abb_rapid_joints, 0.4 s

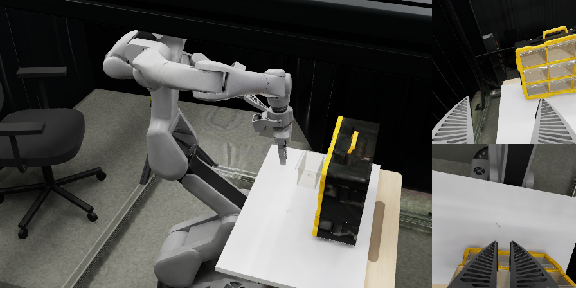R joints 32 -45 -126 -113 -9 25 53, 207 -83 254, 12 15 -98, -4 99 15, 22. L joints 155 -18 -3 -168 27 20 -27, 110 256 309, 93 -1 -37, -11 -96 -26, 119. Base. Camera 290 -1589 1340, -18 81 -56, 98 22 0
T_ROB_R: MoveAbsJ [32.2,-45.1,-126.0,-113.3,-8.6,25.4,53.0], vmax, fine, tool0;
T_ROB_R: g_MoveTo 22.0;
T_ROB_L: MoveAbsJ [155.0,-17.7,-2.9,-168.0,26.7,20.3,-27.1], vmax, fine, tool0;
T_ROB_L: g_MoveTo 118.8;
Set_base [0.0,0.0,0.0];

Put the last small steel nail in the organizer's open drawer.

T_ROB_R: MoveAbsJ [19.5,-36.9,-127.0,-111.2,-23.9,20.1,48.5], vmax, fine, tool0;
T_ROB_R: g_MoveTo 48.2;
Set_base [-0.3,-0.2,0.0];
